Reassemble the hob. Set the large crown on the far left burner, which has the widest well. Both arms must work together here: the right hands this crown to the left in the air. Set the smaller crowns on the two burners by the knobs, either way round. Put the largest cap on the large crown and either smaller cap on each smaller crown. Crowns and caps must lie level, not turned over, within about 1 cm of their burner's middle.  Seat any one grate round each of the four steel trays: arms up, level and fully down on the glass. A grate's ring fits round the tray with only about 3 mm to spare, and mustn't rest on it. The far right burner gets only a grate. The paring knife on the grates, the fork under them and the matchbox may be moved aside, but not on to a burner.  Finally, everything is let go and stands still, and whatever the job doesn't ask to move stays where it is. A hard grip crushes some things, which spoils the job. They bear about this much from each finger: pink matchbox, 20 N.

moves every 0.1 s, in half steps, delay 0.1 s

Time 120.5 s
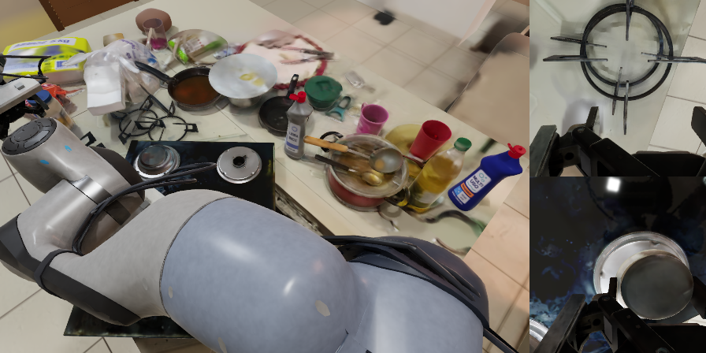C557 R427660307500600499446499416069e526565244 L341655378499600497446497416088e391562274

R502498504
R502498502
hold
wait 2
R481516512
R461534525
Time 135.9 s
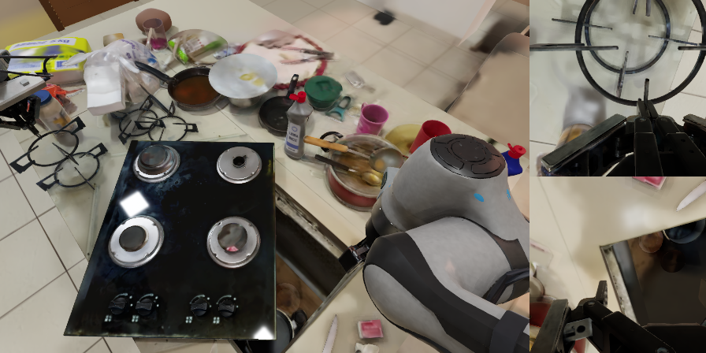C557 R556648292500600499412499452088e590526192 L338656384496600496445494416003e390570278

hold
L502504502
L502504502
L502504502
L502504502
L502504502
L502504500
L500504500
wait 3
L502502500e500498498
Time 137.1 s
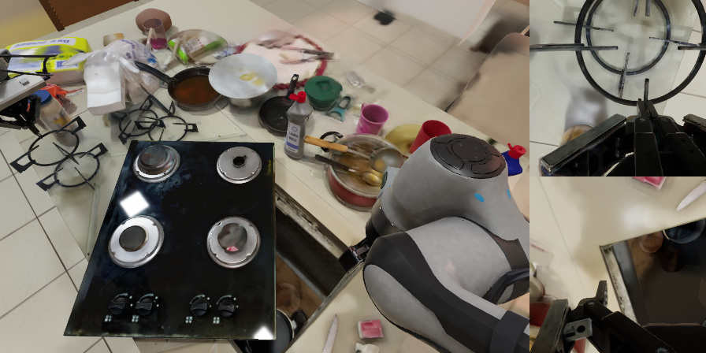C557 R556648292500600499412499452088e590526192 L339657384496600496445495417003e390570278

L514498498e505488495
L530492496502502500497e515472490
L551486489e524452483
L574480480502506500497e537428471
L597472467502506502497e549406457
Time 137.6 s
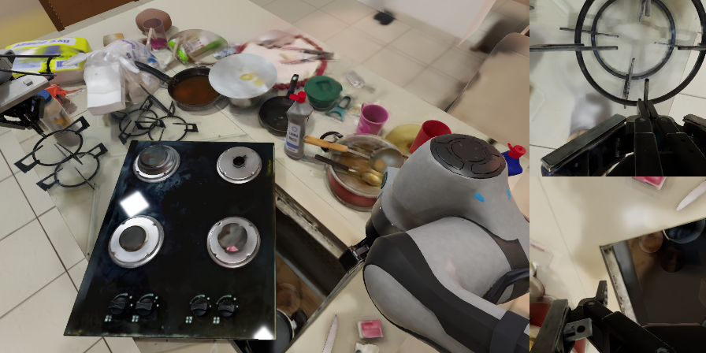C557 R556648292500600499412499452088e590526192 L344657385498600497443496418003e392567277

L615466451502508502497e559390444
L628466433502506502497e565378429
L636468412500506500497e570374414
L641472393502506500497e572374400
L641478375502506500497e570376388
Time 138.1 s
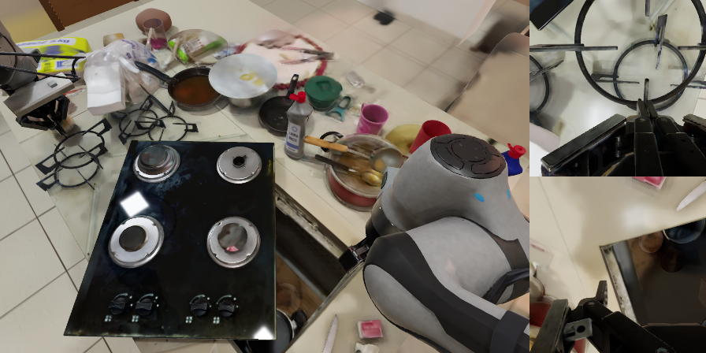C557 R556648292500600499412499452088e590526192 L366653378499600498437497423003e401553269

L639486361504504501497e568382374
L635492345504504501497e565390365
L630496336504504501497e560402359
L621502331504504501497e556414356
L609504331504504501497e548426355
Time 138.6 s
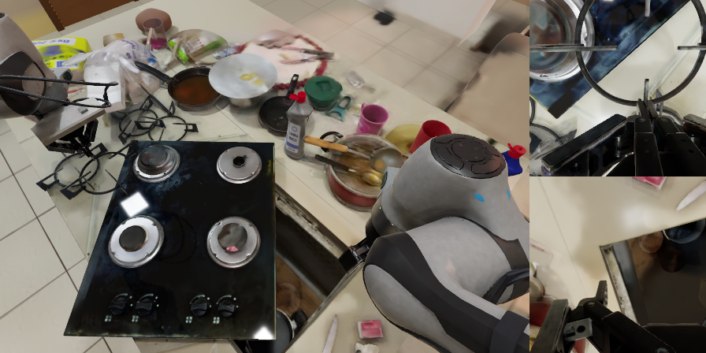C557 R556648292500600499412499452088e590526192 L391653356499600497432498427003e411537252

L596508336506504501497e540438360
L581510348506502499497e533450367
L567510362508502499497e526462376
L553508382508500501497e520470391
L541504408508500501497e514478407
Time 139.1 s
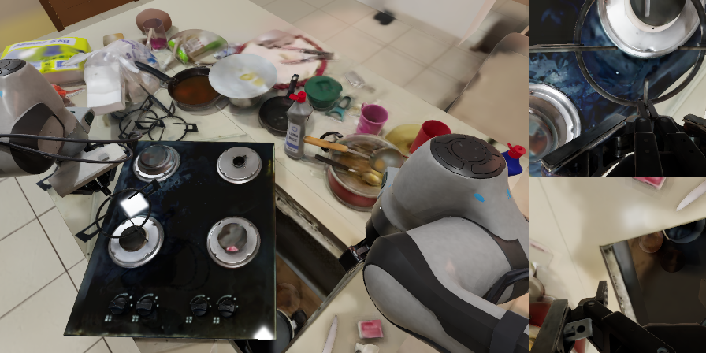C557 R556648292500600499412499452088e590526192 L407658331500600497428498431003e417528234

L530498436506498501497e511486430
L519492463506496501497e506490451
L510488483506496501497
L505486493506496501497
L504488498506496501497
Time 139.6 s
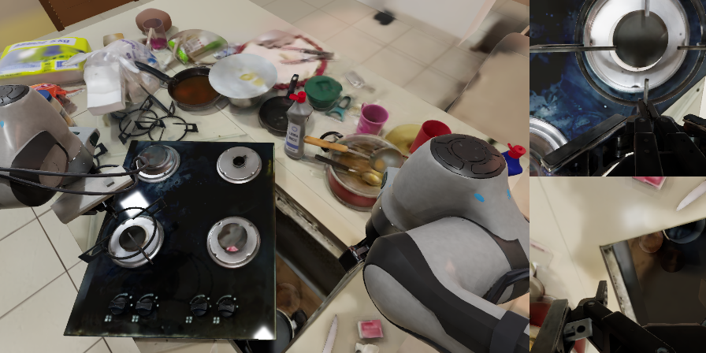C557 R556648292500600499412499452088e590526192 L410659323500600498427498431003e419526227

L502488498506496501497
L501488496506496501497
L501488494506496501497
L501490494
L499494494
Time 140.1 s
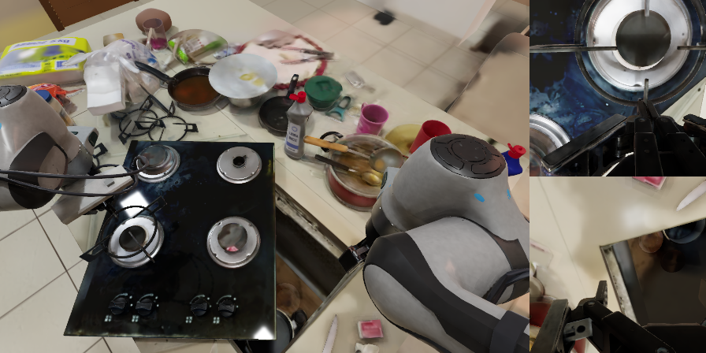C557 R556648292500600499412499452088e590526192 L411658323500600500429500430003e419526225

L498498496
hold
L498502502
L499504504
L499502504
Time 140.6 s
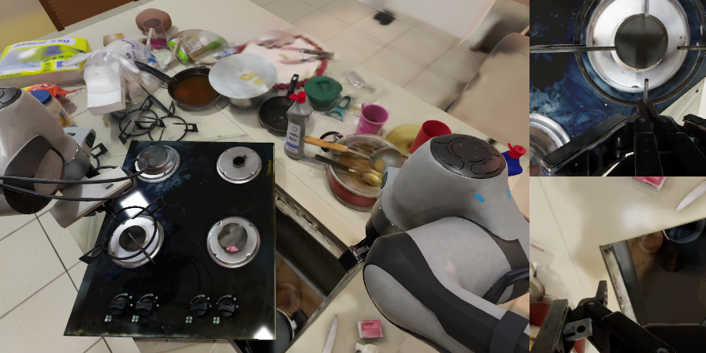C557 R556648292500600499412499452088e590526192 L411657322500600501429501430003e419526223

L499502504
L499502504
L499502504
L499502504
L499502504
L496530502
L494558501498500498497
L494570501
L494572497
L494560497
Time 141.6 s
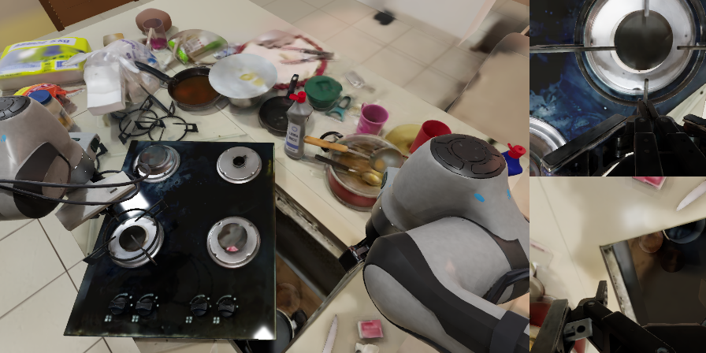C557 R556648292500600499412499452088e590526192 L410664322499600501429500430003e418526228

L496546499
L496526499
L496512499
L496504497
L496504497
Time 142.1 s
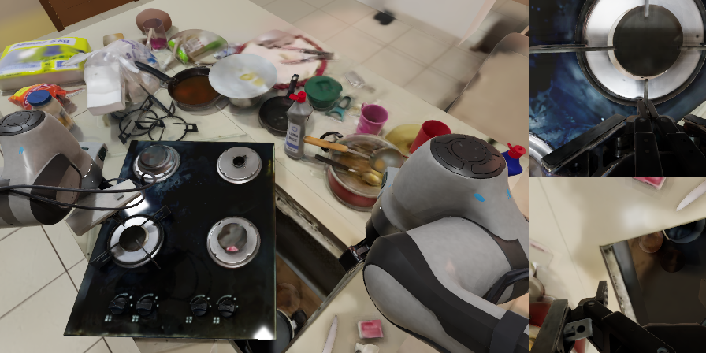C557 R556648292500600499412499452088e590526192 L410669322499600500429500429003e418528233

L496504497
L498504496
L498504498500502498532
L500504498500502498532
L500504498500502498532
L502504498500500498518
L502504498500500498505
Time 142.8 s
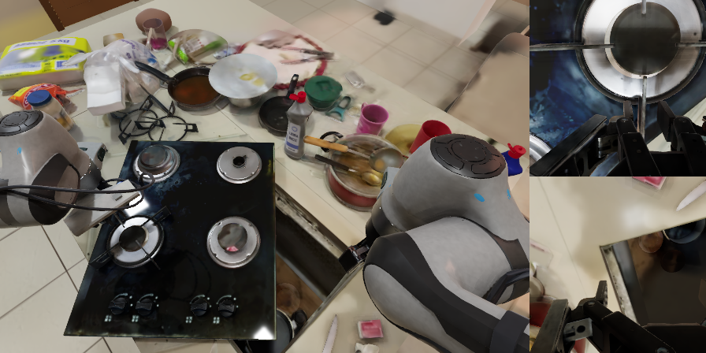C557 R556648292500600499412499452088e590526192 L410669322500600500428500430036e418528233

hold
hold
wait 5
L502476500
L502452500
L502426500
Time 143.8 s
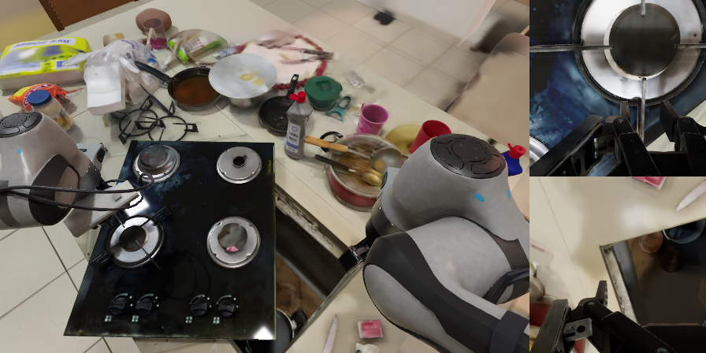C557 R556648292500600499412499452088e590526192 L410669322500600500428500430035e418527232

L501402496
L501414496
L501436494
L501464494
L501482494
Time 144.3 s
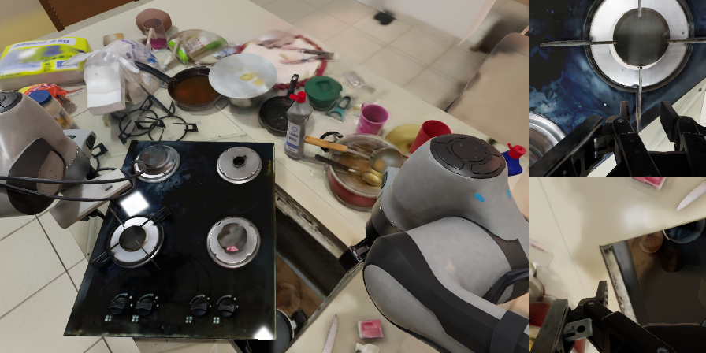C557 R556648292500600499412499452088e590526192 L410658323500600502428501430035e418526225

L501490494
L501490492
L501490496
L500488498
L500488502
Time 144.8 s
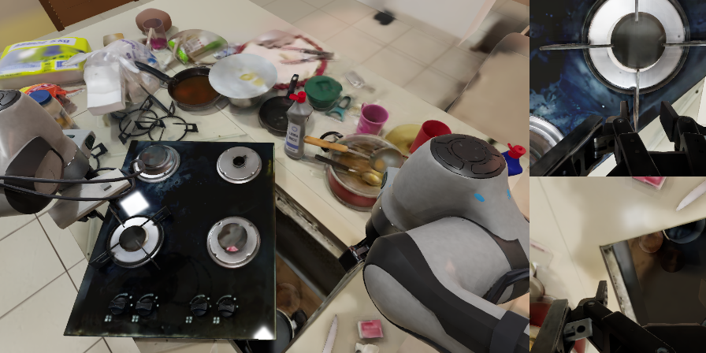C557 R556648292500600499412499452088e590526192 L410658322501600500428500430035e418526224

L498490502
L498494502
hold
hold
hold
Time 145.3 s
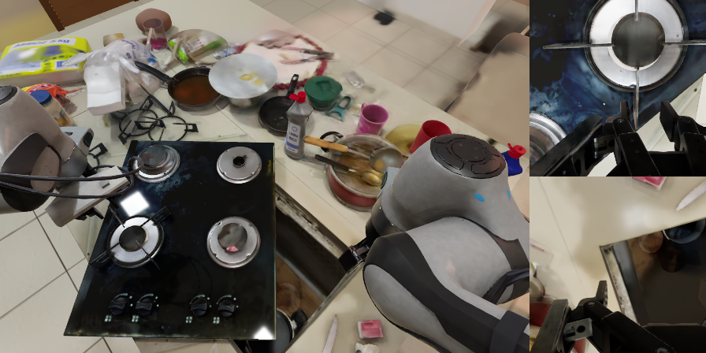C557 R556648292500600499412499452088e590526192 L410657322501600500428501430035e418526224

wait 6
L497502506e499502508
L487500524e497504521
L472496550e493508543
L452494581500498500500e489514570
L431496610e481524599
L410502635498498500500e472534625
L392512651e462548644
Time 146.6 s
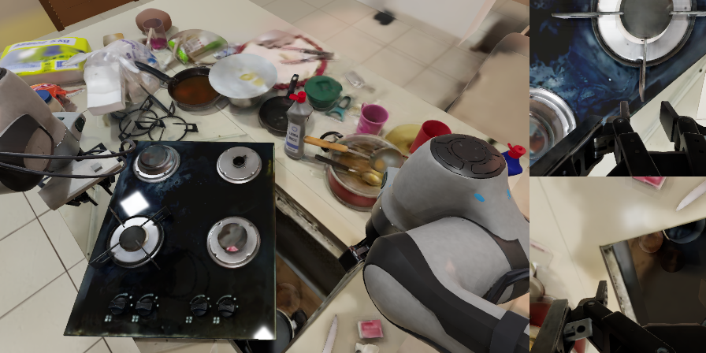C557 R556648292500600499412499452088e590526192 L402653333500600502430502429035e416528231

L377522659496498501500e453562653
L367532660e444576657
L359540657496498501500e437588653
L354546648e432598644
L352552636498500502500e428606630
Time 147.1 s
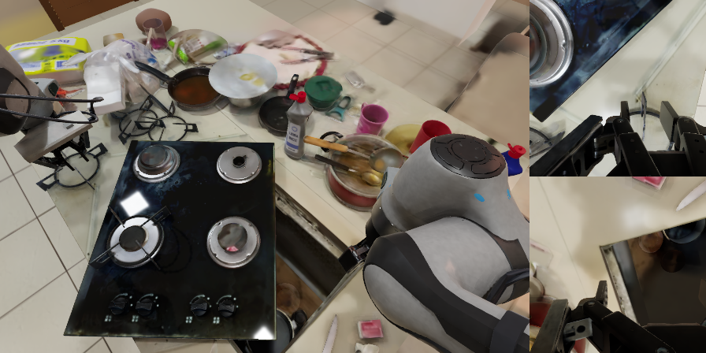C557 R556648292500600499412499452088e590526192 L377654359500600502432501427035e408538253

L356554619e428610616
L364556600498500502500e432610600
L378554582e438606583
L396550566e446596567
L418544553e456582552
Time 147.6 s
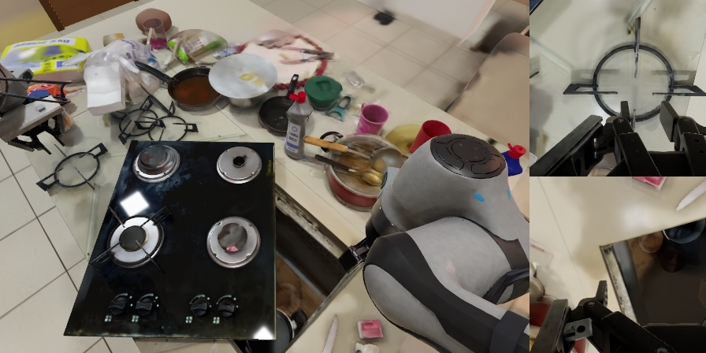C557 R556648292500600499412499452088e590526192 L352662374500600501434501425035e397553268

L445534539e471562538
L469524528e483542526
L488516520
L498512514
L501510510
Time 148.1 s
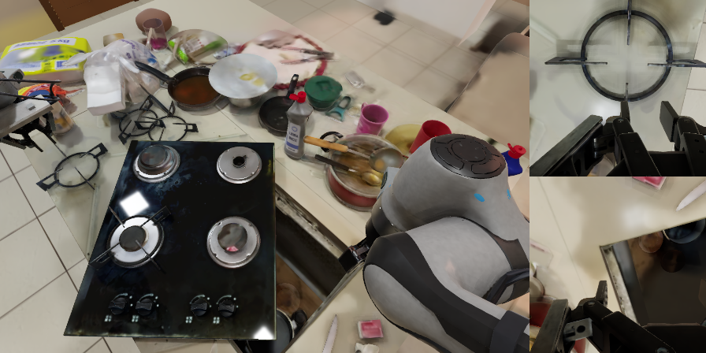C557 R556648292500600499412499452088e590526192 L345665378500600502434501425035e392560273

L499512508
L499514506
L497514506
L497512504
L499506504
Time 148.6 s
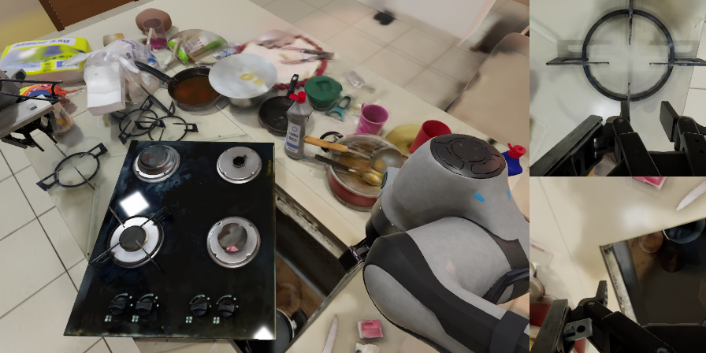C557 R556648292500600499412499452088e590526192 L345666379500600501433500426035e392561274

hold
hold
L500496500
L500496498
L499498496
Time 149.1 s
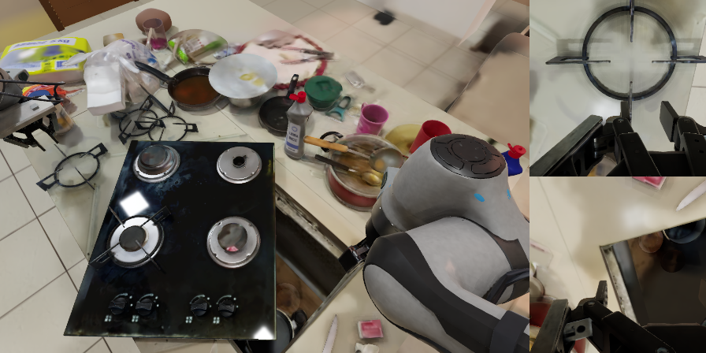C557 R556648292500600499412499452088e590526192 L345666379499600501432500427035e392563275

L499500496
L499500496
L499500496
L499500496
L499500496
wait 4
L496516513
L487532526
L483558539
L478580549500500498500
L480572545
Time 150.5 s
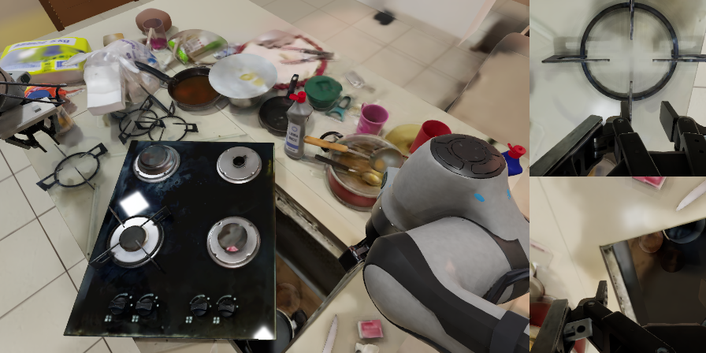C557 R556648292500600499412499452088e590526192 L344671381499600500432499427035e391566276

L485566536
L487556528
L491542521
L492536519
L492524517
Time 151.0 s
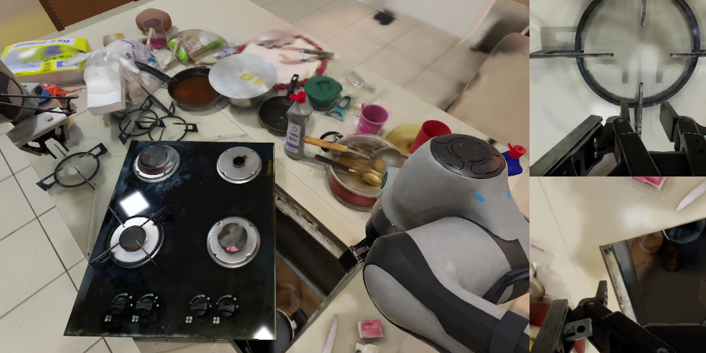C557 R556648292500600499412499452088e590526192 L343682383500600498432499427035e389575280

L494514515
L494508515
L494504515
L494504515
L494504515
L494504515
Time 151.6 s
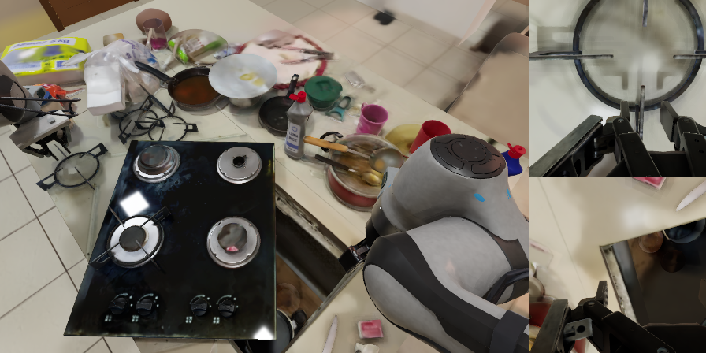C557 R556648292500600499412499452088e590526192 L343683383500600499432499427035e389576281

L494506513
L495506511502500500465
L497504508502500500465
L499502504502500500467
L498500502500500498483
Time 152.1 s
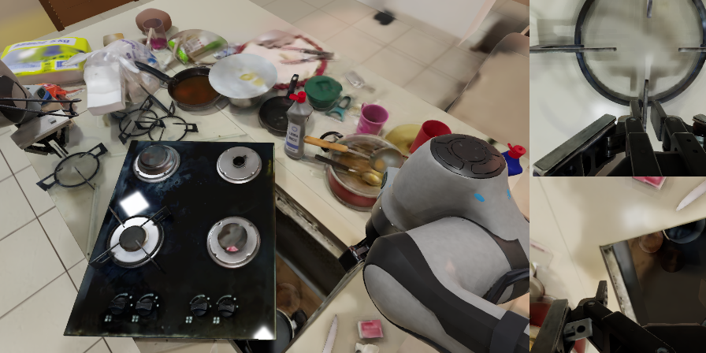C557 R556648292500600499412499452088e590526192 L342684385499600500432499427004e389577281

hold
hold
hold
L503500496
L503500496
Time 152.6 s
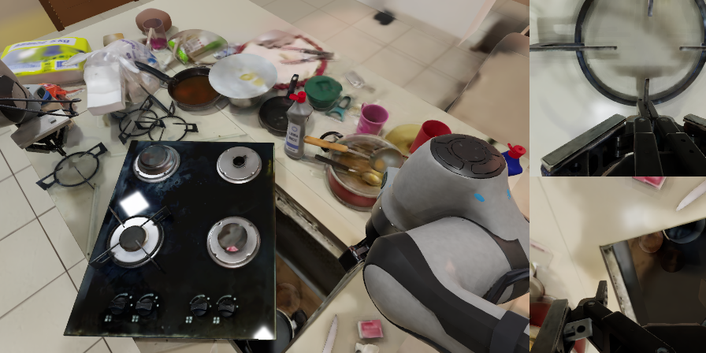C557 R556648292500600499412499452088e590526192 L342684385499600500432499427004e389578282

L503500496
L504500498
L504474498
L504448499
L504400501
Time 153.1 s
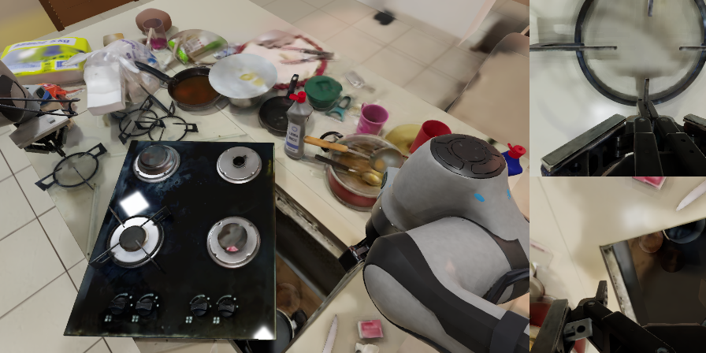C557 R556648292500600499412499452088e590526192 L342683385499600499432499427004e389577281

L506358501
L508344499
L509346495
L509394493
L509444495
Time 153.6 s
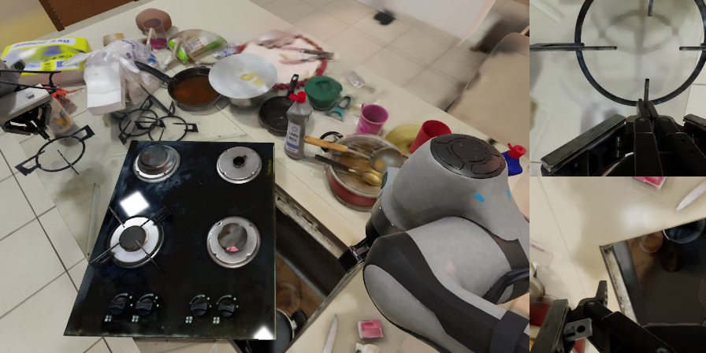C557 R556648292500600499412499452088e590526192 L341659385499600499432499427004e390571279

L509482495
L508500497
L508502497
L508498499
L508496499
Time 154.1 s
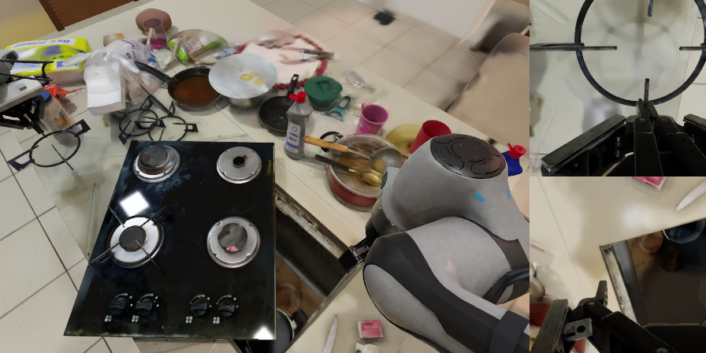C557 R556648292500600499412499452088e590526192 L342657385499600499432499427004e390569278

L506496499
L504496498
L504496498
L501496496
L502496498
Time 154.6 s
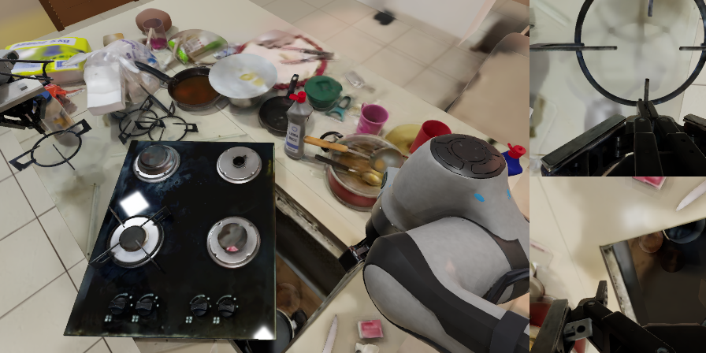C557 R556648292500600499412499452088e590526192 L342657385500600499432499427004e390569278

L500496498
hold
hold
hold
hold
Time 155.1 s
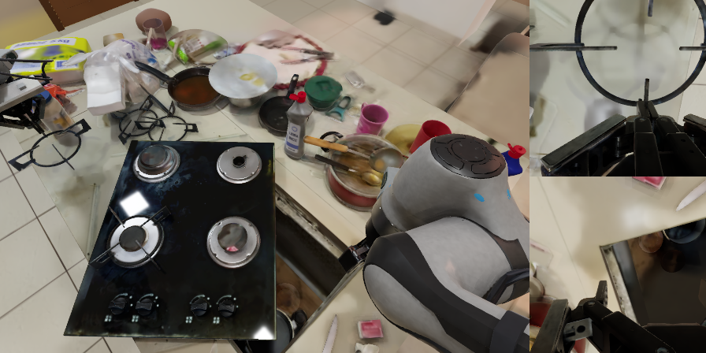C557 R556648292500600499412499452088e590526192 L342657385500600500432500427004e391567277

hold
L531500508e514490500
L611496520500502500497e546468498
L715492527500504502497e590438490
L813488516e628412479
L754486501e608422478
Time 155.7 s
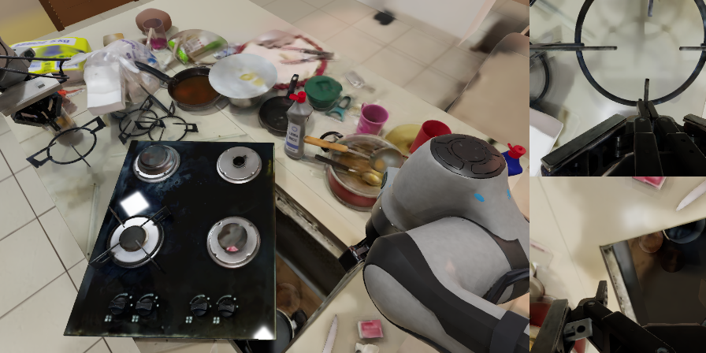C557 R556648292500600499412499452088e590526192 L365657390502600501430502428004e398563276

L760484468497502504497e610416460
L719486446499502504497e592422450
L664492441e570434451
L593496454e544454464
L530496470
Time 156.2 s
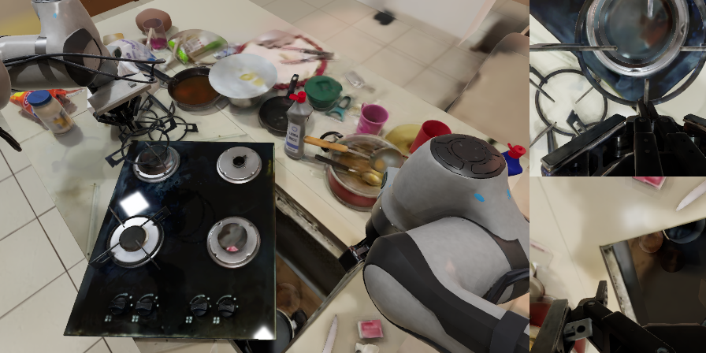C557 R556648292500600499412499452088e590526192 L412655385502600500428501431004e415552272

L486496488
L474498499501496504497
L478498505
L487498506
L493498507
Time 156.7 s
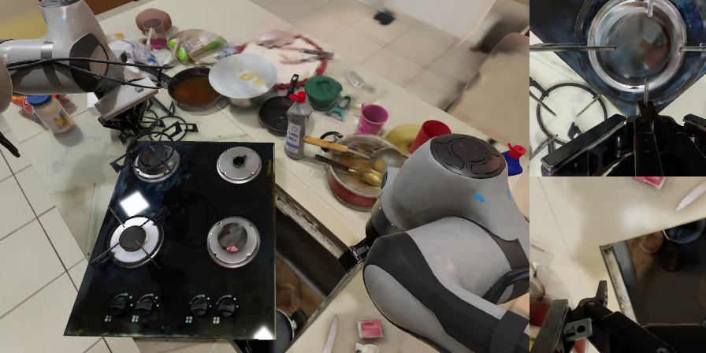C557 R556648292500600499412499452088e590526192 L411655383501600500429501430004e416549270

L497498506
L501498506
L501498506
L502498504
L501498504
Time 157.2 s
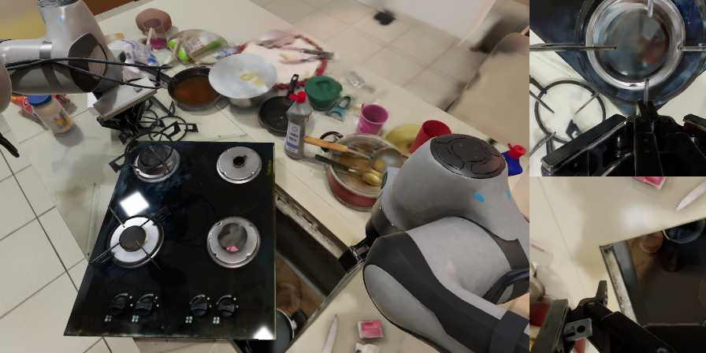C557 R556648292500600499412499452088e590526192 L411655383500600500429500430004e417549270

L501498504
L499498504
L499498504
hold
hold
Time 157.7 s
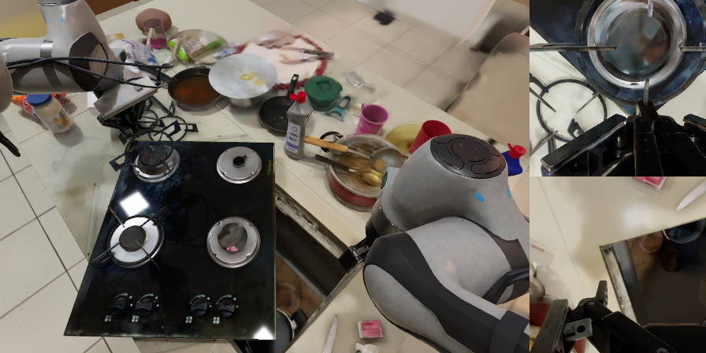C557 R556648292500600499412499452088e590526192 L411655383500600501429501430004e417550270

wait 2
L498526498
L498550498502500500497
L496570499
L496582499506500499497
L497570494
L499552492
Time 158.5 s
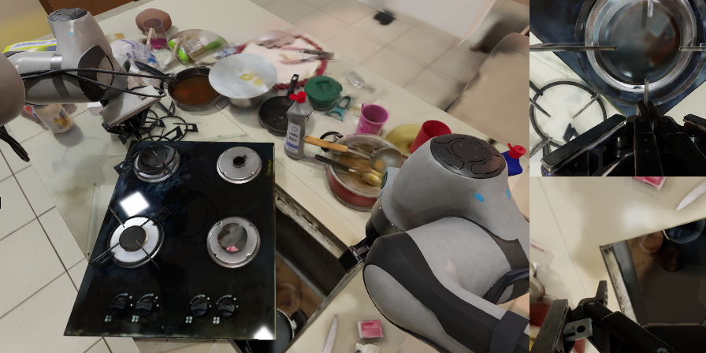C557 R556648292500600499412499452088e590526192 L410665384500600502429501430004e417552272

L499534492
L499524492
L499514494
L499510492
L499508492
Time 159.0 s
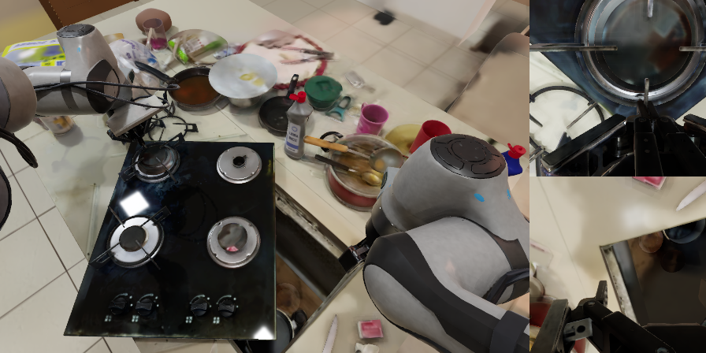C557 R556648292500600499412499452088e590526192 L410669384500600502429501430004e417554274

L499506492
L499506492
L499506492
L499506492502500498532
L499502494502500498532
L499498496502500498531
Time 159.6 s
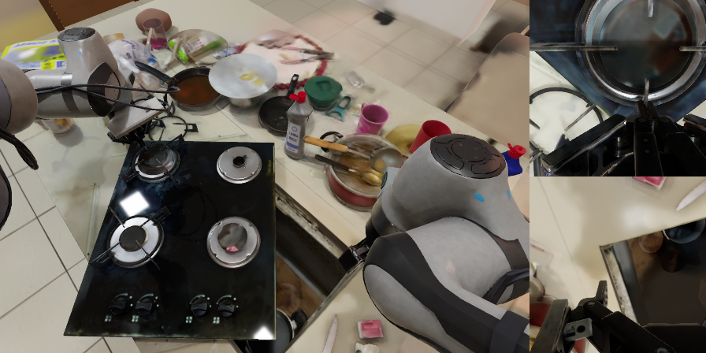C557 R556648292500600499412499452088e590526192 L410670384500600503429502430017e416554274

L501496494500500498518
L503496494498502498505
L505496493
L505498495
L505500495
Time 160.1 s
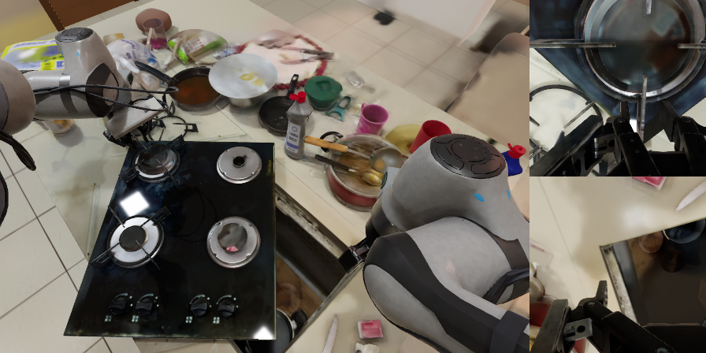C557 R556648292500600499412499452088e590526192 L410670384500600503429502429035e416553273

L503500496
L501500496
hold
hold
L500476502
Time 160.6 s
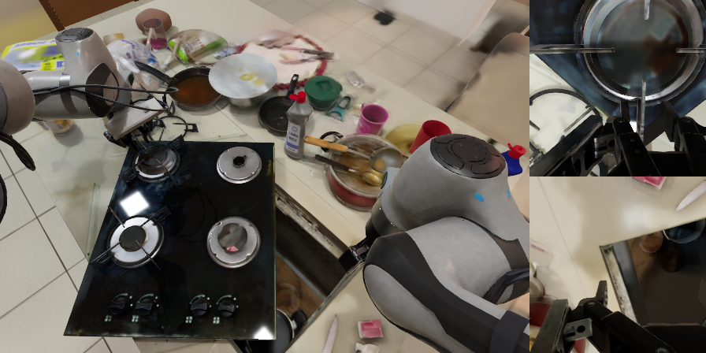C557 R556648292500600499412499452088e590526192 L410670383500600502428502430035e416553273

L500454502
L500428502
L501412504
L501434504
L499460508
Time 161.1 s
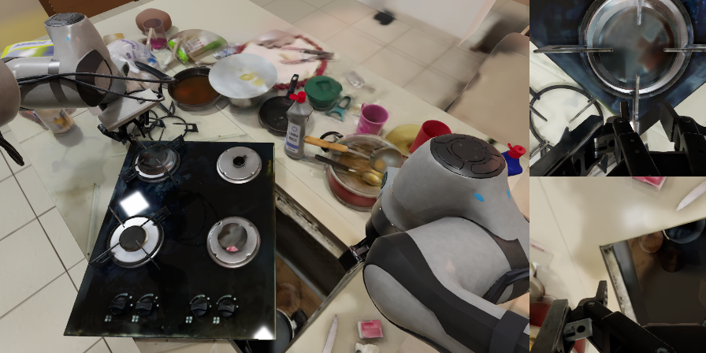C557 R556648292500600499412499452088e590526192 L410659382501600502428502430035e416549270

L499488510
L499506510
L499510510
L499510510
L500510512
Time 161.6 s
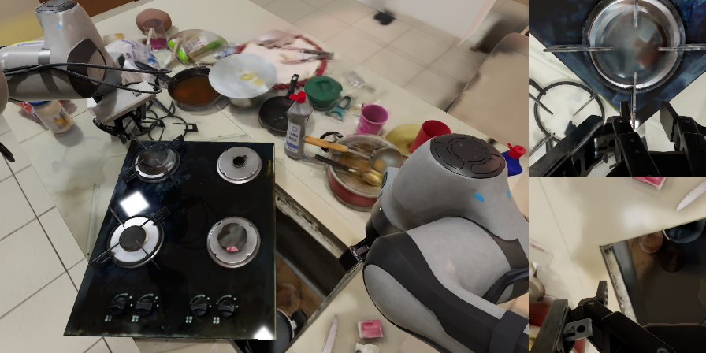C557 R556648292500600499412499452088e590526192 L410656381501600502428502430035e416548268

L500508512
L500504512
L500500512
L499498510
L499498506
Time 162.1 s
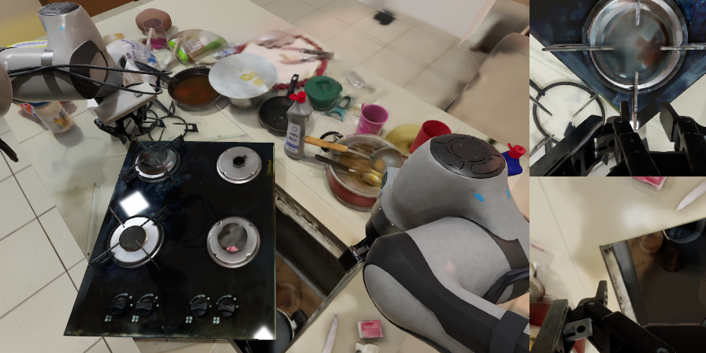C557 R556648292500600499412499452088e590526192 L410657383501600502428502430035e416549269

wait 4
L498500500e500500500
L495502507502506500500e499504504
L488504516502514500500e495510509
L480506529504526499500e492518517
L473508540506534497500e487528526
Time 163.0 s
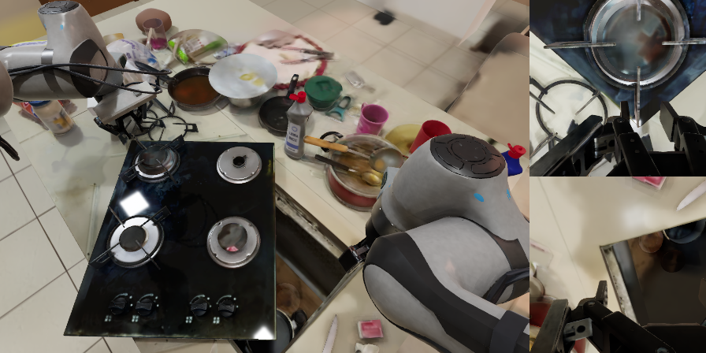C557 R556648292500600499412499452088e590526192 L410657384501600503425502434035e416550270

L466512551506542497500e484536532
L459514558508548499500e483544537
L456516564508554499500e481550541
L454516566508558501500e479554541
L452518567510560501500e477558541
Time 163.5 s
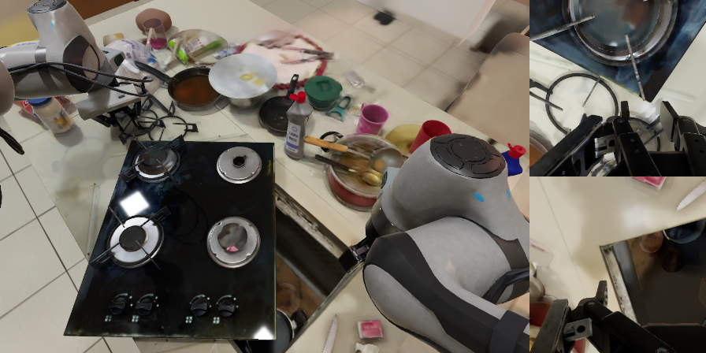C557 R556648292500600499412499452088e590526192 L402659393503600507408506461035e413556275

L452518565510560501500e477560539
L451518561510560501500e477562537
L453518557508558503500e476562535
L454516552508556503500e478560533
L460514548508552503500e480556529
